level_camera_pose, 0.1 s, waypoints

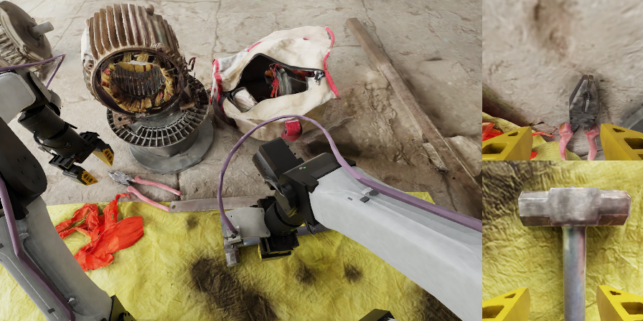R 37 516 127, -31 94 -10, -19 4 98, 45. L -353 536 296, 28 95 -16, 40 3 92, 48. Camera 584, -1 86 52, 100 1 0
R509629282469594490481504598045 L412634324528595484540503592048

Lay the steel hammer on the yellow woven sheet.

R508635284467594494483501599045 L416640324535592483541501591048
